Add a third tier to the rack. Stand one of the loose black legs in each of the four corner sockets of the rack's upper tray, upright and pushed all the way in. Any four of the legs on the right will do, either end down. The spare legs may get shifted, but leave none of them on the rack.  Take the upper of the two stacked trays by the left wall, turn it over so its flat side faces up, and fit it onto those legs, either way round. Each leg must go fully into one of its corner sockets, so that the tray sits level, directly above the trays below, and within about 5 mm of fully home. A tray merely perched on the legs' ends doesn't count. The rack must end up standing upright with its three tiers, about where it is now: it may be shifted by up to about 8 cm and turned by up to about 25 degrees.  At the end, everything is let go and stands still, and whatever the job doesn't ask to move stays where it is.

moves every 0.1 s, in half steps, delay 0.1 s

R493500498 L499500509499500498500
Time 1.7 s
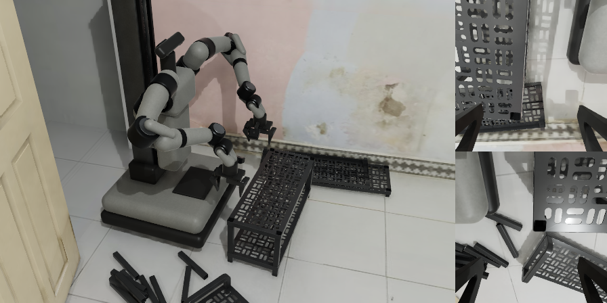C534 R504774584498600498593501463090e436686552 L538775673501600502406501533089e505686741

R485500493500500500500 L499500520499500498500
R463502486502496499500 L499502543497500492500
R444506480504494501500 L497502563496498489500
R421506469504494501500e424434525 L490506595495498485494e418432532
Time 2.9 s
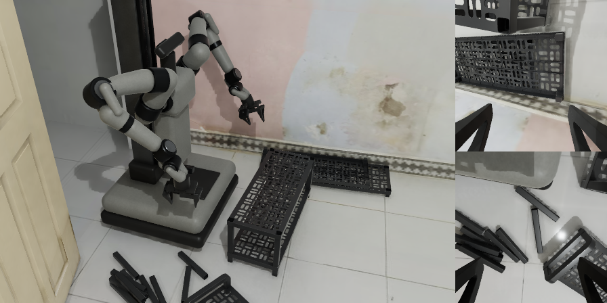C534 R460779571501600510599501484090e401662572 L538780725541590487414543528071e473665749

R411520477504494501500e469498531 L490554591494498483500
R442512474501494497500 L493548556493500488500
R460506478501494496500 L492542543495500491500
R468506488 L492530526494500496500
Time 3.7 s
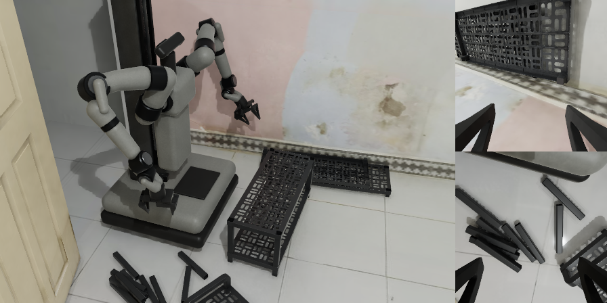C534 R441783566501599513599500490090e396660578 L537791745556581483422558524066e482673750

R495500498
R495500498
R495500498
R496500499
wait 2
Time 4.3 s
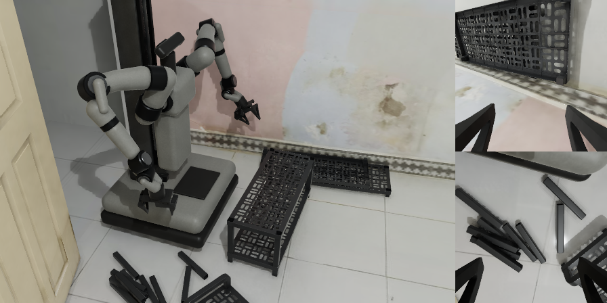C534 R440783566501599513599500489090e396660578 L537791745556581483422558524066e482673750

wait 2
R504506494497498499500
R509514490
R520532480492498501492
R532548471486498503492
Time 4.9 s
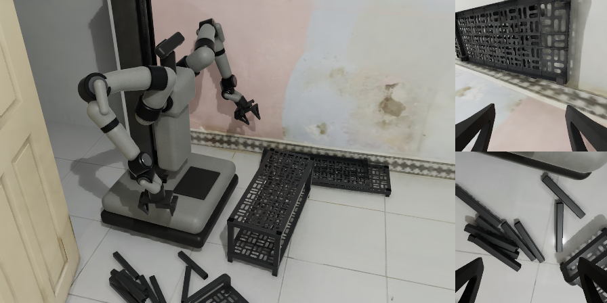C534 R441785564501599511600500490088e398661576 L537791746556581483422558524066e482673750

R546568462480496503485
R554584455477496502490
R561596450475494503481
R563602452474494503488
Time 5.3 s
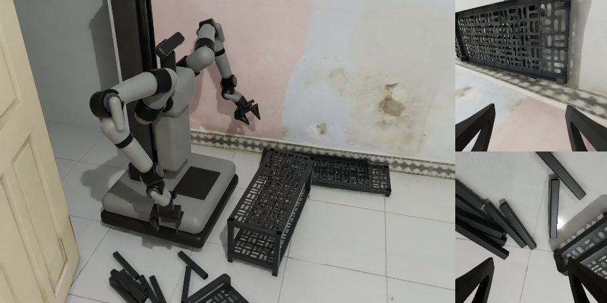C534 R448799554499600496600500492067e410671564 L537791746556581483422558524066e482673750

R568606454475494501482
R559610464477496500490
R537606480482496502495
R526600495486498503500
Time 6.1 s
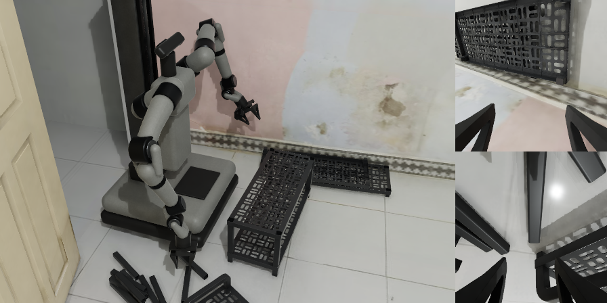C534 R461834543498596470600501496045e435704553 L537791746556581483422558524066e482673750

R508512504
R511504500
R506502500
R506500500
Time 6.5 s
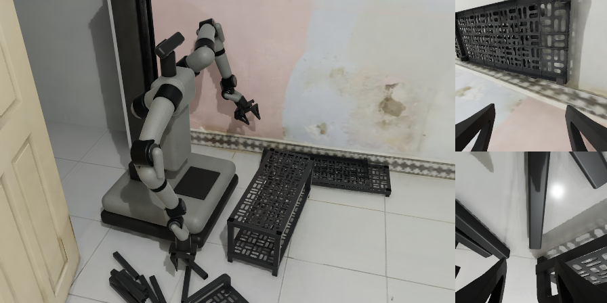C534 R461836543498595470600501497045e436707553 L537791746556581483422558524066e482673750

R504500501
hold
hold
hold
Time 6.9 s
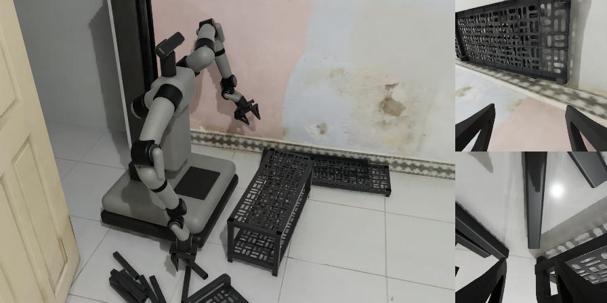C534 R461836543498595470600501496045e436707553 L537791746556581483422558524066e482673750

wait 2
R501508496
R502516495
R503538490
R502554489
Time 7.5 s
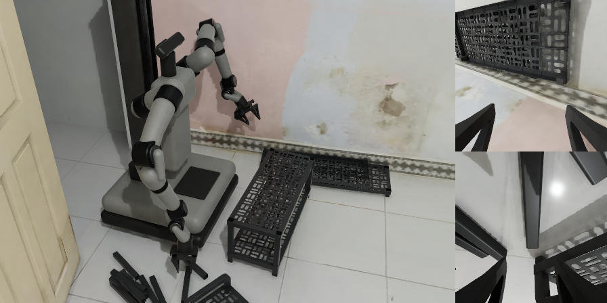C534 R462838541498595469600500495045e437709554 L537791746556581483422558524066e482673750

R499560492
R497558499
R499550498
R499544498
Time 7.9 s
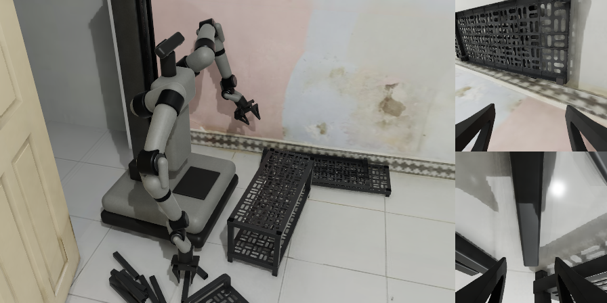C534 R463849538498595469600500494045e440718556 L537791746556581483422558524066e482673750

R499540498
R499542498
R498534501
R499524503
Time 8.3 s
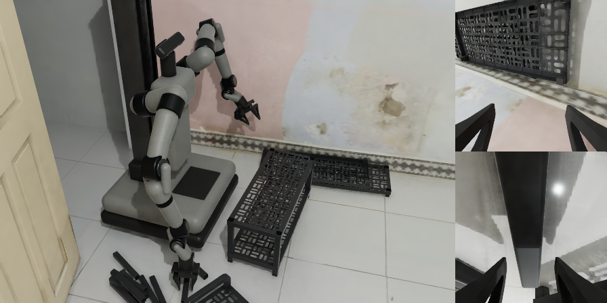C534 R463856536498595469600500494045e442725559 L537791746556581483422558524066e482673750

R499512504500496500464
R501504502500496500464
R501502502500498500478
R498502501500498500489
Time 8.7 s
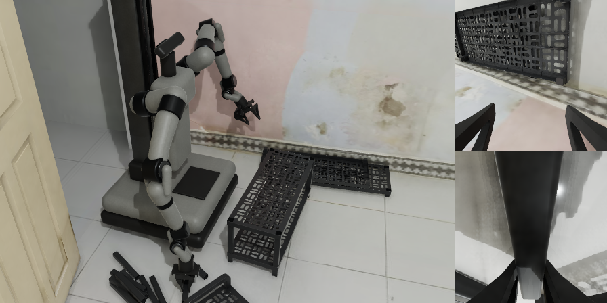C534 R463858536498595469600500495022e442728560 L537791746556581483422558524066e482673750

R498502501500498500489
R499502503500498500489
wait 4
R498492501
R498482501
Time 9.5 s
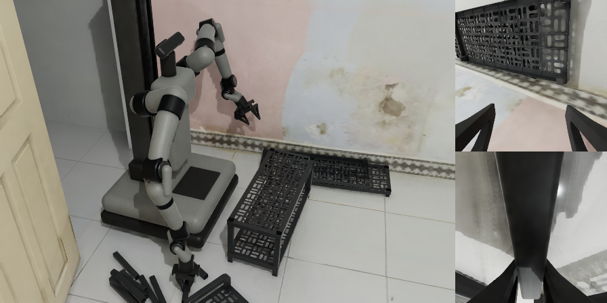C534 R463858536499595469600500496022e442727559 L537791746556581483422558524066e482673750

R500458500
R499436492
R501406485
R503386484
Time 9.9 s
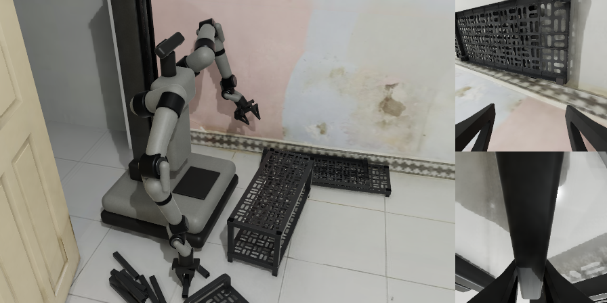C534 R463851539500596470600500498022e440720557 L537791746556581483422558524066e482673750

R520376497502504499490
R536372506504504499490
R555380523508504497490
R564388534509504497490
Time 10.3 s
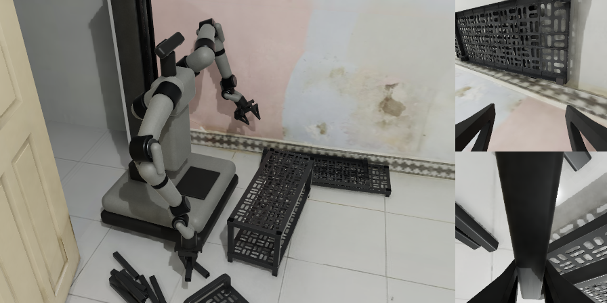C534 R468828542500596473600499497022e435700553 L537791746556581483422558524066e482673750

R568398541512504498490
R569402549514504497490
R571410561518506496490
R572416570519506495490
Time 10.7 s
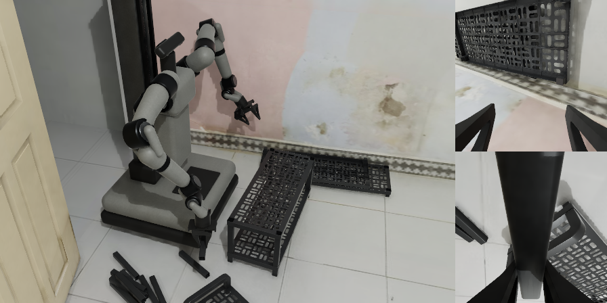C534 R482809552501598482600498494022e433688553 L537791746556581483422558524066e482673750

R574428582524504496490
R571436591528504494490
R567448601531506493490
R566456612534506494490
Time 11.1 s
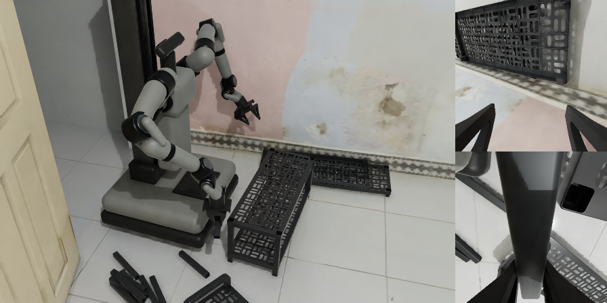C534 R496796568505600499599495489022e433683554 L537791746556581483422558524066e482673750

R561464616536504493490
R560468619536504493490
R553476623538504493490
R556480626540506492490
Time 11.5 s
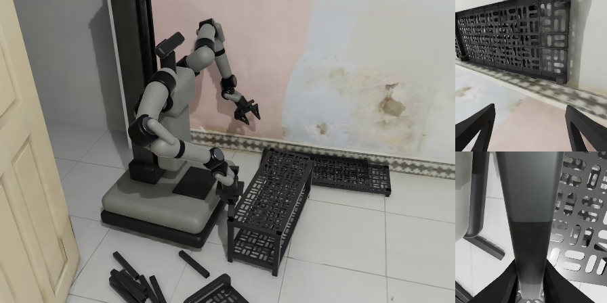C534 R509789590510597522598494483021e438687553 L537791746556581483422558524066e482673750

R552484626540506492490
R551486628540504492490
R549488629542504491490
R549490629542506491490
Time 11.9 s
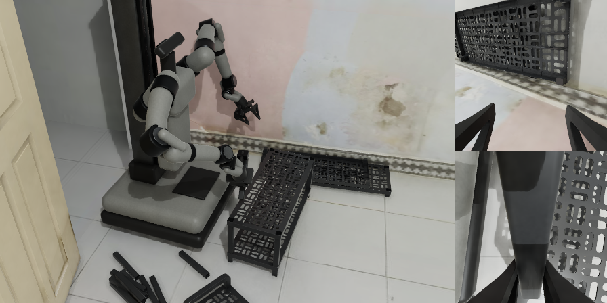C534 R520786614517587546597492478021e446697553 L537791746556581483422558524066e482673750

R548494625540508494490
R546492628542506493490
R549488629542504491490e535600532
R548490627542506493490e532606542
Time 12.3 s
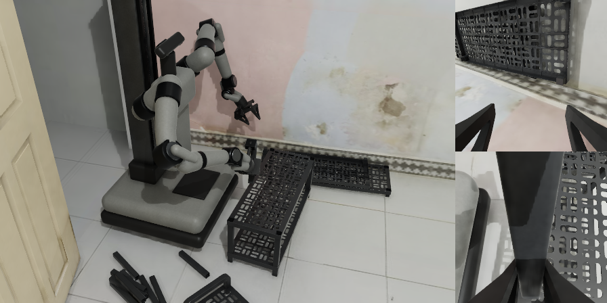C534 R530785638525570567595494471022e455712557 L537791746556581483422558524066e482673750

R544490629542506493490
R543492625540506494490
R542486610536504493490
R539486596531504493490
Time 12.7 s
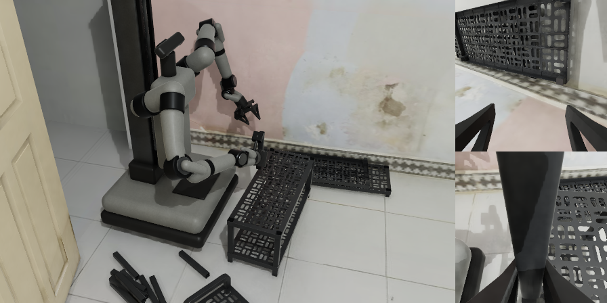C534 R539784662531548582594498466022e461731567 L537791746556581483422558524066e482673750

R529488575525504493490
R524490559519504495490
R518492538513502495490
R515492524509502497490
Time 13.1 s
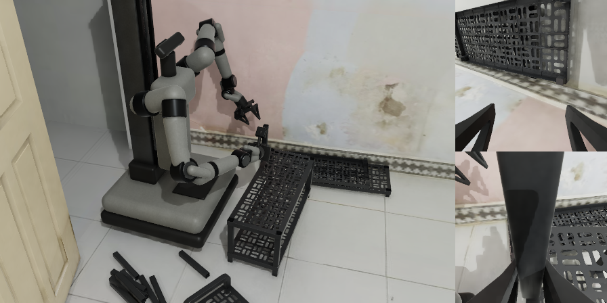C534 R545782676535534587593500463022e464741576 L537791746556581483422558524066e482673750

R508494510
R503496503
R502496499
R503496497
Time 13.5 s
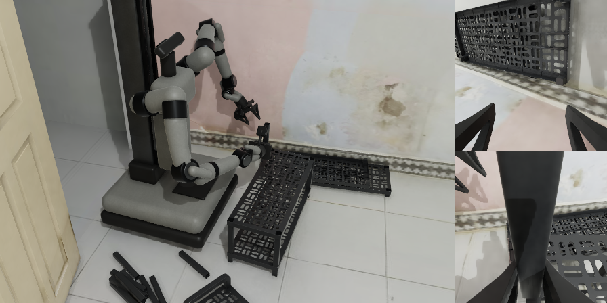C534 R546782679535531588593501462022e465743579 L537791746556581483422558524066e482673750

R501498497
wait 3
R502500506
R507500512499500503490
R513504531
R519504546498500505490
R526506565498500507490
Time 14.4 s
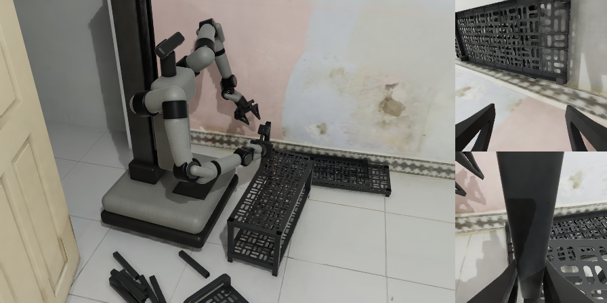C534 R548782682536531588593501462022e467744582 L537791746556581483422558524066e482673750

R526504578499498509490
R525506576499498509490
R521504569498498507490
R513510548
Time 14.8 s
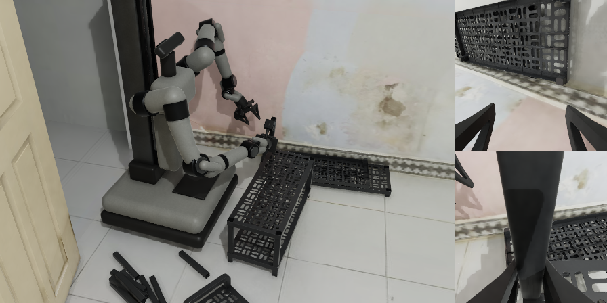C534 R554783694534535587592505462022e474746593 L537791746556581483422558524066e482673750

R506516534499498504490
R500518517
R498520507
R497510503
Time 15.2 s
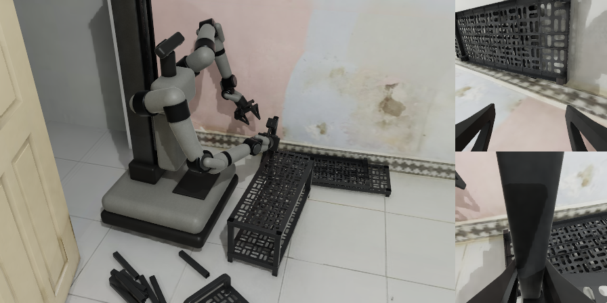C534 R556787699534537587592506462022e477747599 L537791746556581483422558524066e482673750

R498502505
R498498505
R497498503
R497500503
R497500503
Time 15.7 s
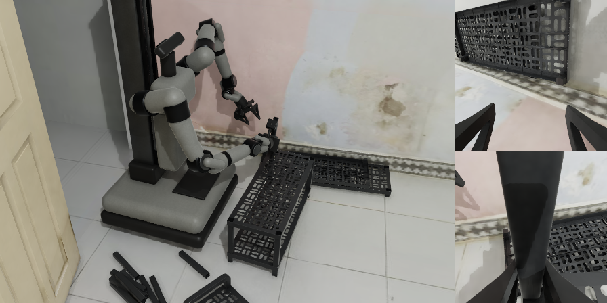C534 R556787700533536587592507462022e477747599 L537791746556581483422558524066e482673750

hold
hold
hold
R500504500
R500510500
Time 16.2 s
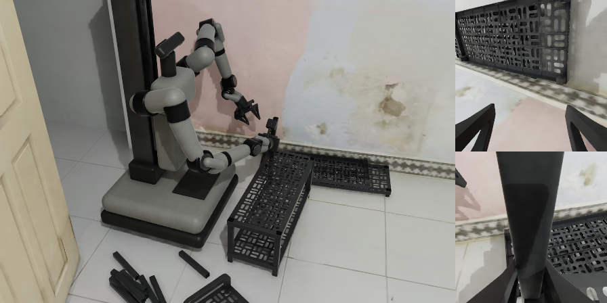C534 R556787700533536587592507462022e477747599 L537791746556581483422558524066e482673750

R500508500
R500506500
R504506499
R504508499
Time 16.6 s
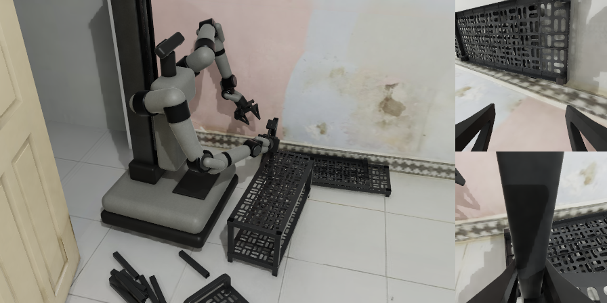C534 R556788700533536587592507462022e477747600 L537791746556581483422558524066e482673750

R506510498
R501512497500502500490
R499516498501502497490
R496514501502500493490
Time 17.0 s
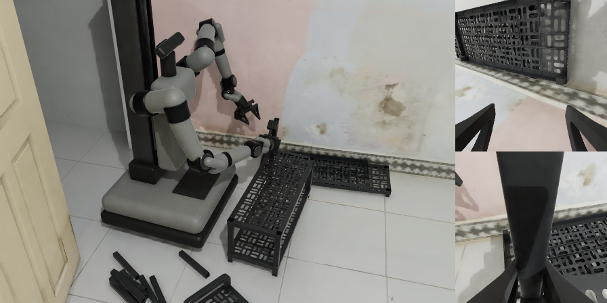C534 R557789700533535588592506463022e477748601 L537791746556581483422558524066e482673750

R496516499501500491490
R495516498
R496516499501502496490
R497514499
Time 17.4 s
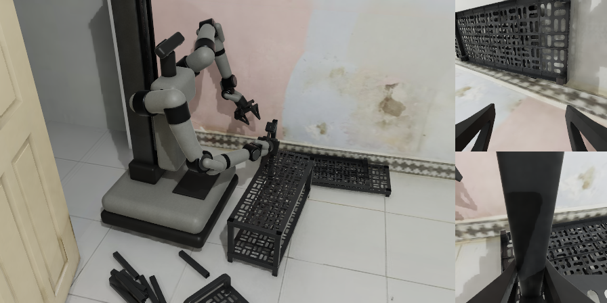C534 R556791701535532588593502463022e476749602 L537791746556581483422558524066e482673750

R495516498501502496490
R497512499
R499514498
R499516498
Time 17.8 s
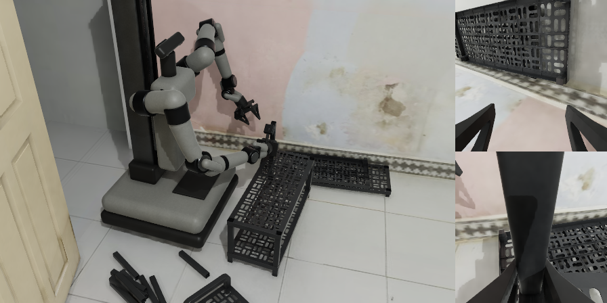C534 R556792701536530588593500463022e475750602 L537791746556581483422558524066e482673750

R499514498
R497514497
R497512497
R497512497
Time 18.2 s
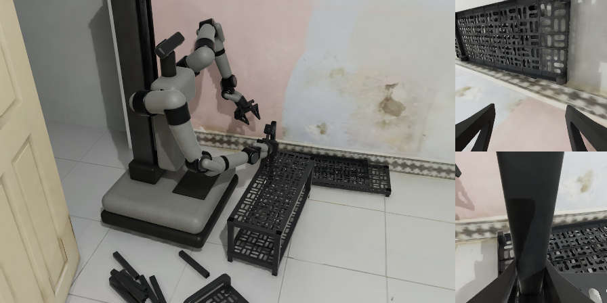C534 R556792701536529589593499462022e475750603 L537791746556581483422558524066e482673750

R497512497
R497512497
R497512497
R497512497
R489512498497498503490
R482510498
R475508496499496503490
R469510496499494503490
R470510498499494503490
R472508499499494503490
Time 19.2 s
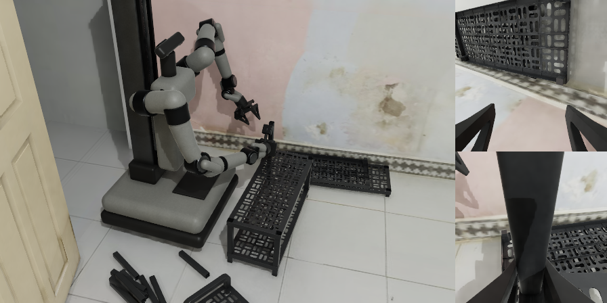C534 R553792701535529589593499464022e474750601 L537791746556581483422558524066e482673750

R480508499
R485508499
R489508500
R489508500
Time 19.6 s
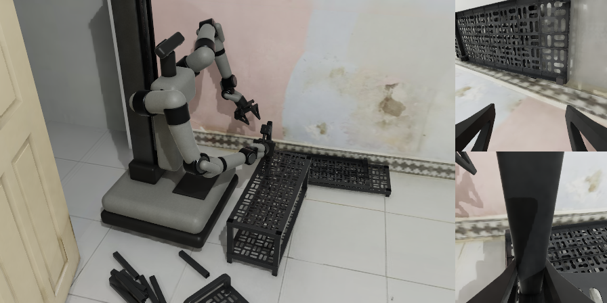C534 R552792701534529590594499465022e473750600 L537791746556581483422558524066e482673750

R489508500
R489508500
R491508499
R495506498
R495506498
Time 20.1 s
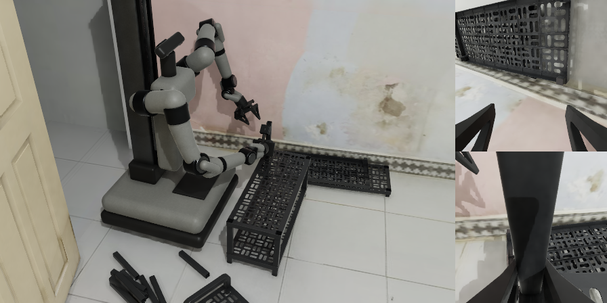C534 R551792701533529590594500466022e473750600 L537791746556581483422558524066e482673750

R497506499
R497506499
R497506499
R497506499498500501525
R497506499498500501525
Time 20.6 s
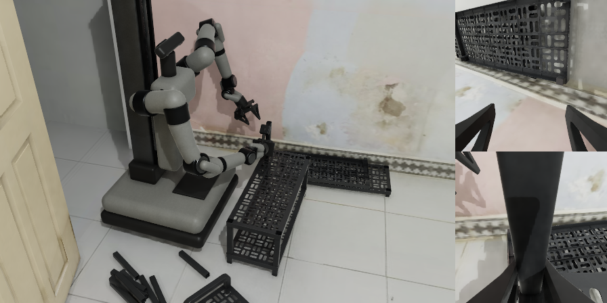C534 R550793701532530590594500466024e473750600 L537791746556581483422558524066e482673750

R500502500500500500519
R511482502
R511480507
R508486504
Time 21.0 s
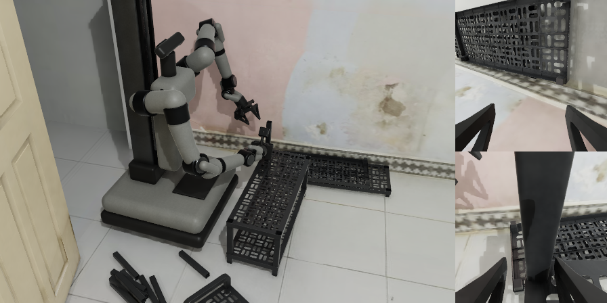C534 R549796700531532589594501467045e473750599 L537791746556581483422558524066e482673750

R507488502
R504494501
R504496499
R503496501
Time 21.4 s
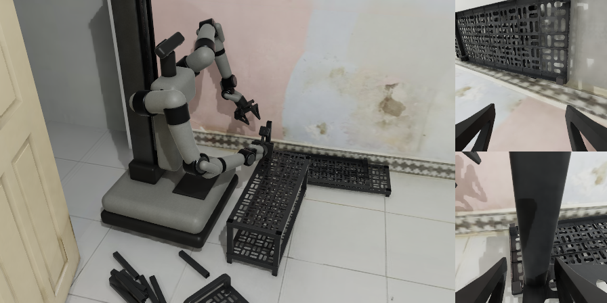C534 R549795700531531590594501467045e473750599 L537791746556581483422558524066e482673750

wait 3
R497496492
R495490485
R487482464
R480480445
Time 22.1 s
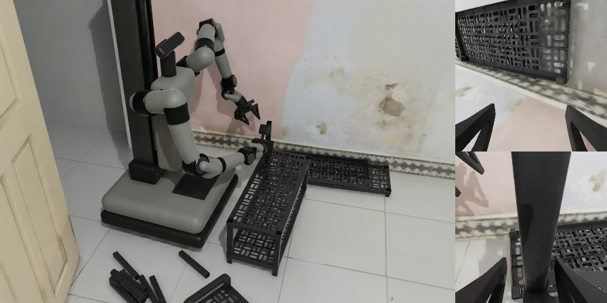C534 R549791699532529590594500467045e472750597 L537791746556581483422558524066e482673750

R468484418491500499500
R456488403487498498500
R441508385478494499500
R438522376471490498500
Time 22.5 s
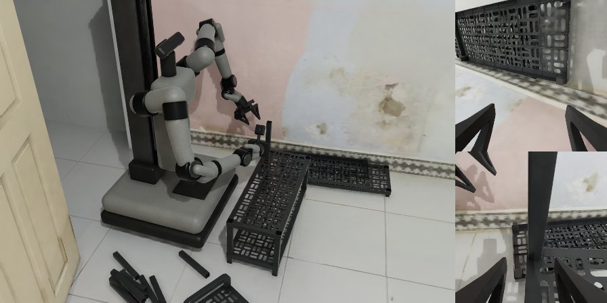C534 R543785685531532590595497469045e467744582 L537791746556581483422558524066e482673750

R431530374470488498500
R430528377470488498500
R430526377469488496500
R430522377471488496500
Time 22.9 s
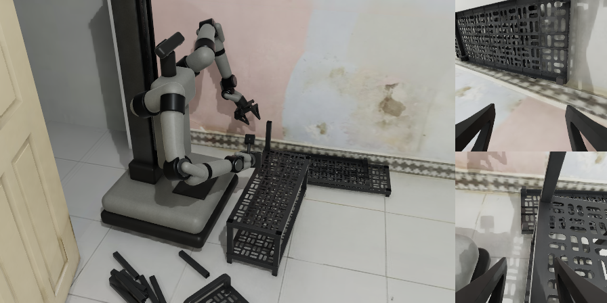C534 R530789662525547584597489477045e458730566 L537791746556581483422558524066e482673750

R432522376471488496500
R430522377469486496500
R430520378469488496500
R432518378471488496500e437428472
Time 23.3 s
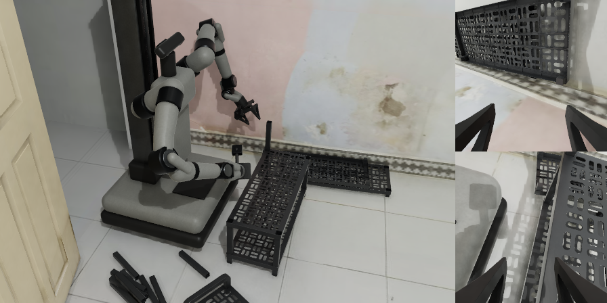C534 R517792639520562576598482489045e448715556 L537791746556581483422558524066e482673750

R430518378471488496500e437432480
R428520377471488498500
R430518377471488496500
R428518377471488496500
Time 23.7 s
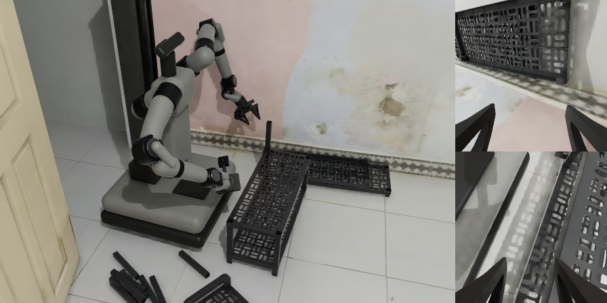C534 R505795617517574565597476502045e437701552 L537791746556581483422558524066e482673750

R429518379471490498500
R428518377471490498500
R426516378471490496500
R423516381470490494500
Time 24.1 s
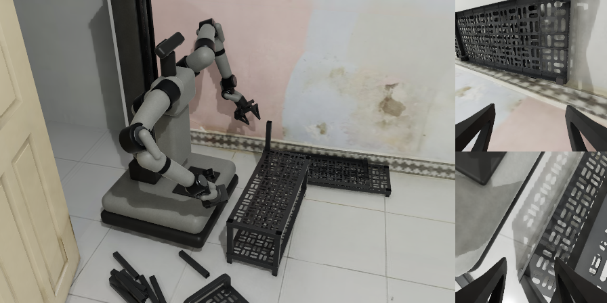C534 R491798594514585551595475516045e429691552 L537791746556581483422558524066e482673750

R418516385471490496500
R417516388471488496500
R412514392469488496500
R409512395468488495500
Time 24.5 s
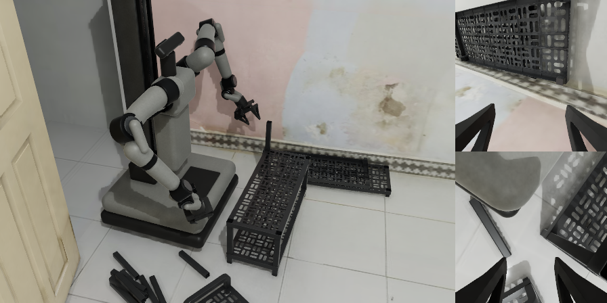C534 R477801572514593534592475530045e423683554 L537791746556581483422558524066e482673750

R402512399468488495500
R398512401468488495500
R390514412466488495500
R382514421466488495500
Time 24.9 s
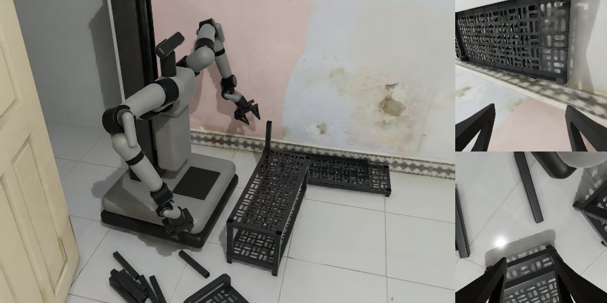C534 R459803553517597515587478545045e417677557 L537791746556581483422558524066e482673750

R374510439466488495500
R367508450466486495500
R362506478469486496500
R361506491469486496500
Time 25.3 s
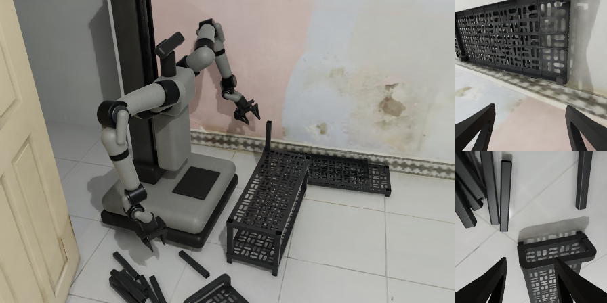C534 R436805542522597493580486558045e414675559 L537791746556581483422558524066e482673750

R365506502471488496500
R369508503471488498500
R393522503478488497500
R417536507484488497500
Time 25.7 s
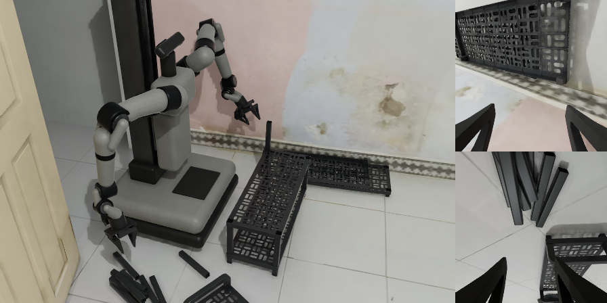C534 R410806540526593474575497566045e414680559 L537791746556581483422558524066e482673750

R450554503490492497500
R475564503496496499500
R494564502
R509558497
